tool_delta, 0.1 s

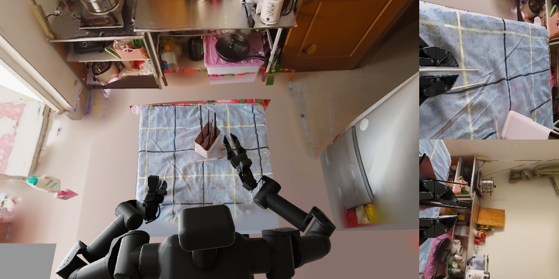R 86 1132 489, -38 -2 93, 93 -1 38, 25. L -266 1315 300, 5 76 64, 100 0 -8, 16. Camera 1377, -1 92 39, 100 1 0

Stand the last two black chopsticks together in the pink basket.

R499500487500497500501 L500500500500500500502
